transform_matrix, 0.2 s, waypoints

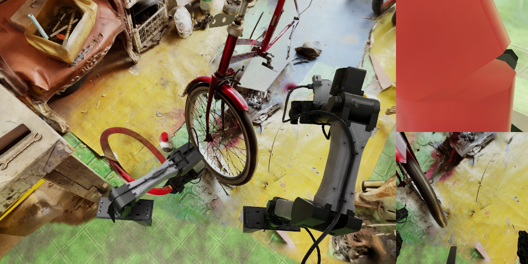R 278 -323 798, 49 1 -87, 3 -100 1, 94. L 161 184 147, -33 75 -58, -66 -62 -43, 32. Camera -126 -2 1424, 45 2 -89, 6 -100 1
right matrix: 0.872 0.026 0.488 0.278 0.027 -1.000 0.005 -0.323 0.488 0.009 -0.873 0.798; gripper: 0.094
left matrix: 0.675 -0.662 -0.325 0.161 -0.244 -0.617 0.748 0.184 -0.696 -0.426 -0.578 0.147; gripper: 0.032

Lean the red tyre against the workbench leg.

right matrix: 0.872 0.027 0.488 0.278 0.027 -1.000 0.005 -0.323 0.488 0.009 -0.873 0.798
left matrix: 0.588 -0.678 -0.440 0.137 -0.087 -0.594 0.799 0.200 -0.804 -0.432 -0.409 0.189; gripper: 0.000
